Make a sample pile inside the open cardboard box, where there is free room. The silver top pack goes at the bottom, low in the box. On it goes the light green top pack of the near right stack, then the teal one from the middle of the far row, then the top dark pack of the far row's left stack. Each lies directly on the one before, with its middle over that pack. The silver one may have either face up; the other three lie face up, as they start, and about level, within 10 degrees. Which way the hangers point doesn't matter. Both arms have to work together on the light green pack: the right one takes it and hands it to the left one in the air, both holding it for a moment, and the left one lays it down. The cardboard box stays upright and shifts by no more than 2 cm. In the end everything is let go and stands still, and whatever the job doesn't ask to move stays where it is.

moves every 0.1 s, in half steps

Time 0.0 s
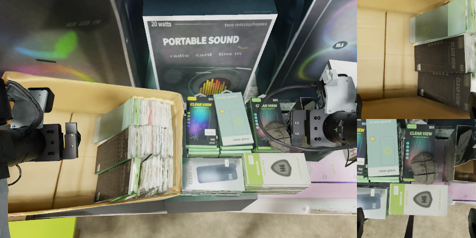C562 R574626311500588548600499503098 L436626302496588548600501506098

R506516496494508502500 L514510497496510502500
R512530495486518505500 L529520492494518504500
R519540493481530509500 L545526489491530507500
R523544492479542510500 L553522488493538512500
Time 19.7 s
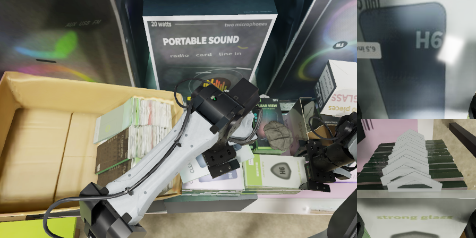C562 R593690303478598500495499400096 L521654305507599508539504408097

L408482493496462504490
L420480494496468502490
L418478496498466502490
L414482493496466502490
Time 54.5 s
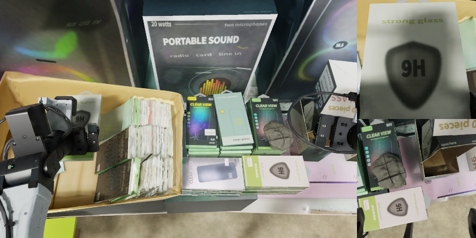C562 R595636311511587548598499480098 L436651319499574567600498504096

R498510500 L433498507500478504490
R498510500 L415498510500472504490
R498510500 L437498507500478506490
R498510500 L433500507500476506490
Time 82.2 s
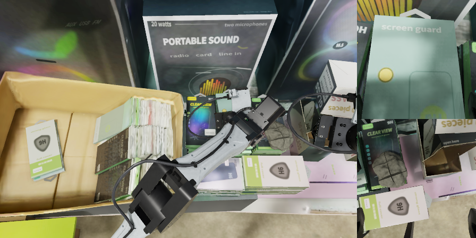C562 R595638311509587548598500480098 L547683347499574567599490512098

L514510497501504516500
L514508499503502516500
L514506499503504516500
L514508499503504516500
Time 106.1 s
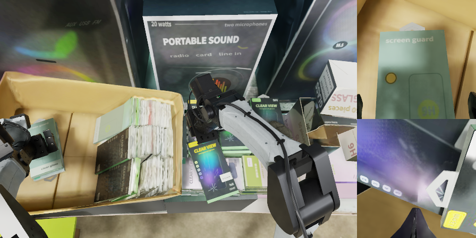C562 R513686333469594513531523408000 L390687327477575562593500536097

R498490500
R498490500
R498490500
R496490500
R498490500
R498490500
R498490500
R498490500
R498490500
R509460509504498500500 L504466504
R521428516508496501500 L509434509502498502500
R545398519515488493514 L513392511506496506500
R568380527523482488510 L521358512509496509500
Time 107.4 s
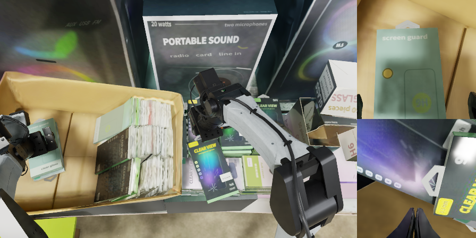C562 R517679332471595510535521409008 L392681326479579558594498535097

R589384521525474482515 L525340510511496509500
R597396515526468478508 L526340506513494509500
R602408508526464474515 L546366497511494509500
R602412504526462472511 L567386491511494509500
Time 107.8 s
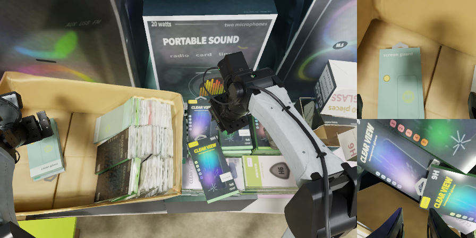C562 R532665332479597514550523416027 L400660327478576561594499534097

R591434493522464474515 L577434484508494507500
R581454486516468475510 L574470478506494504500
R576474476510472477505 L571506467500492502500
R558490478506480480500 L551524466496490500500
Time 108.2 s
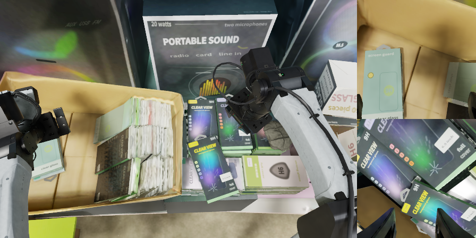C562 R543658329486597519564523427039 L413654326479574564595500532097

R562488477506480480510 L552518470498490502500
R568480473507478481510 L560508470502490504500
R574474472510478479505 L568502471504492504500
R576470472512476479510 L569502467504490504500
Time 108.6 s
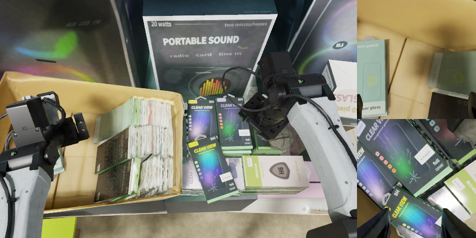C562 R553655325492597522572521434051 L425655324479574564595501531097

R574472472510474477510 L567506465502488506500
R574476472508474479505 L565512465502488506500
R574476472510474477511 L563512465502486506500
R577476470510474477510 L561510463502486506500
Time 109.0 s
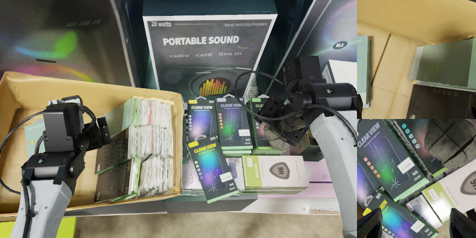C562 R564651321498596527581518444066 L440655321478573565596503529097

R570476473510474479505 L555508466502486506500
R568474477512474479510 L554502470506484504500
R566474481513472481510 L556500474508484505500
R561474483513472483505 L556496476508484505500
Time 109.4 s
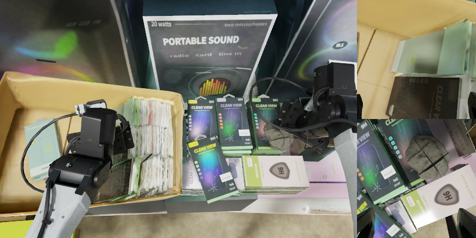C562 R575647318503594534588514455078 L454655319478572566596504528097

R562472481511470483511 L554492478510484505500
R558474478511470483511 L555484484512484505500
R558476478511470483505 L557478490514484505500
R558476476511468483510 L559478492514484503500
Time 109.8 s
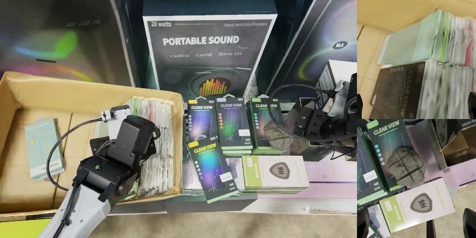C562 R586642314508591541593507465091 L467655316477570567596506527097

R558474476511468483510 L561480491514484503500
R554476478511468483505 L559484488514484503500
R531482488507474488500 L561484489516484503500
R510488499505482492500 L563482491516486501500
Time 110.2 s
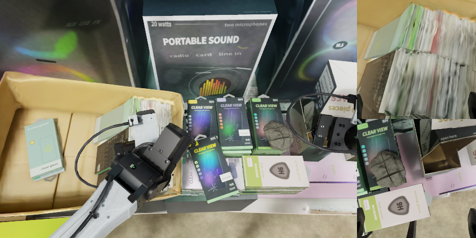C562 R595639311511588546597500476098 L481655313475569568596508527097

R498490504502488498500 L561482493516486501500
R498490504 L563484493516486499500
R498490504 L565488491516486499500
R498490504 L565490493516488499500
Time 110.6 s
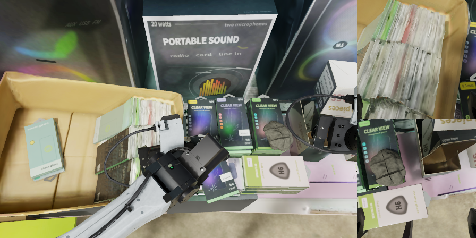C562 R595639311510588546598499480098 L494655310473568569596509528097

R500490504 L565498493516488499500
R500490504 L567504493516490499500
R498490504 L565508495514490499500
R500490504 L563512495512490499500
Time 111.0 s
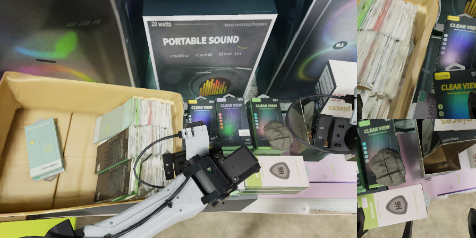C562 R595639311510588546598499480098 L508658308473566570595509529097

R500490504 L565514495512490499500
R500490504 L565516493512492499500
R500490504 L567520493512492499500
R500490504 L567522493512492499500
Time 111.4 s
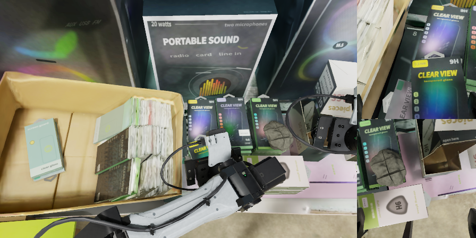C562 R595639311510588546598499480098 L520664306471566569595510530097

R500490504 L565522495512494497500
R500492504 L554536500512494497500
L546548505512494495500
L540554507512496497500
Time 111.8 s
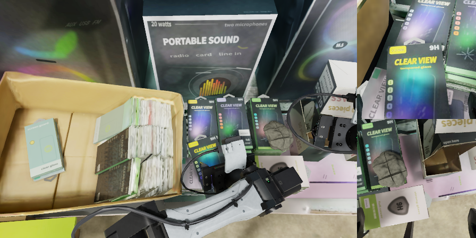C562 R594638311509588547598500480098 L530672305471566569595508531097

L516556505510496503500
L494548502508498507500
L482536501507498509500
L476540500507498511500
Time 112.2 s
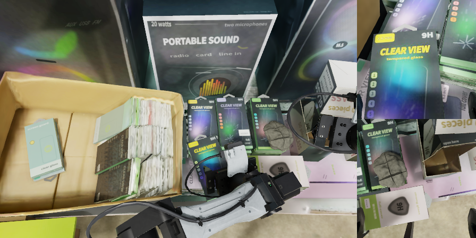C562 R594637311509587548598500480098 L532679305471566570595508532097

L480542504507498511500
L480542504505498510500
L480534504505498510500
L480528504505498508500
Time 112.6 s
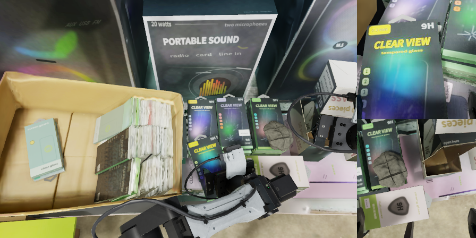C562 R594637311509588547598500480098 L532684306471566570594508532097

L482526503505498508500
L480526502505498510500
L484516503505498508500
L486506503506498504500
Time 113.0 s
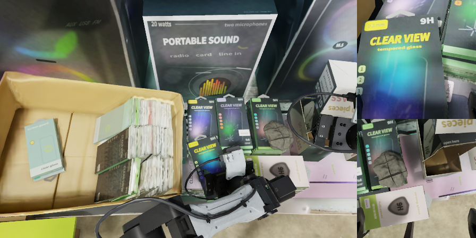C562 R595637311509588547598500480098 L532686306471566570594509532097

L488498503506498502500
L488500503506498502500
L488500503506498502500
L488500503506498502500
L488500503506498504500
L488500503506498504500
L488500503506498504500
L488500503506498504500
L488498503506498504500
L488500501
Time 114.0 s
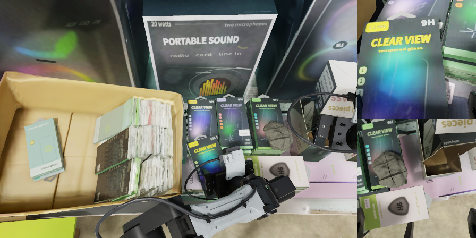C562 R595637311509588547598500480098 L532686306470564570594508532097

L490500501
L492500501
L494500502
L494500502
L494500502
L494500500
L494500502
L494500502
L494500502
L494500502
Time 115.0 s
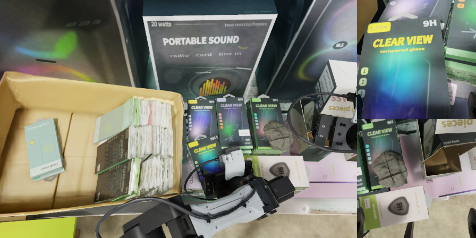C562 R595637311509588547598500480098 L531687306469564571594509532097

L494500502
hold
hold
hold
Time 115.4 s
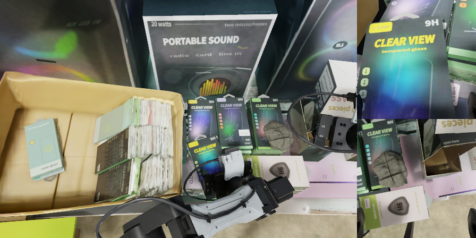C562 R595637311509588547598500480098 L531687306469563571594510533097

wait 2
L492498497496500502500
L485498493494498506500
L485498493494498506500
L485498491494498506500
L485498491494498504500
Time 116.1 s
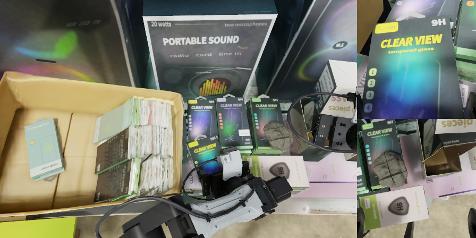C562 R595637311509588547598500480098 L529687306466563570593513533097

L489498491494498504500
L487498491494498504500
L487498491492498503500
L489498491492498503500
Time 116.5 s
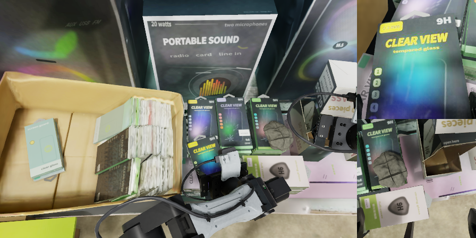C562 R595637311509588547598500480098 L527687305464563569593516534097

L494496494496500502500
L502496496
L504496496
L502496496
L504496496
L502496496
L504496498
L504496496
L504496496
L504496496
L504496496
L502496498
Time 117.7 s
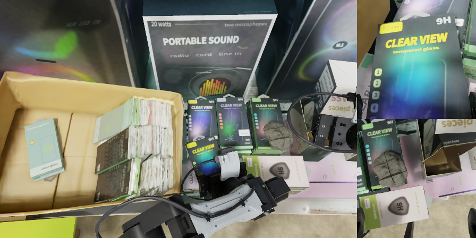C562 R595637311509588547598500480098 L526687305463563569593517534097

L504496498
L504496498
L504496498
L504496498
L504496498
L504496498
L506496498
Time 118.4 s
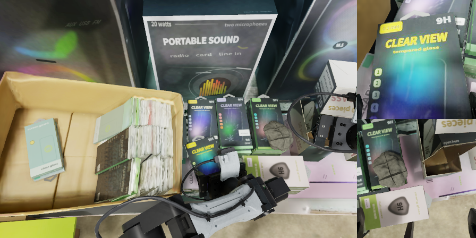C562 R595637311509588547598500480098 L526687305463563568592518534097

L506496498
L506496500
L506496500
L506494500
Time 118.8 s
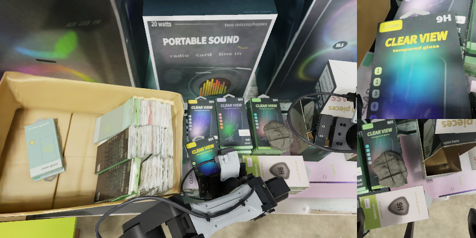C562 R595637311509588547598500480098 L526687304463564568593518533097

L506494502
L506494502
L506494502
L506494502
L500496500
L492500497
L488504495504502496500
L484506495505502492500
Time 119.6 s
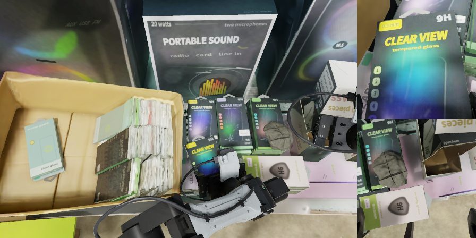C562 R595637311509588547598500480098 L526688304464564568593516534097

L482504495507504492500
L482502495507504492500
L480502494507504492500
L480504494506504494500
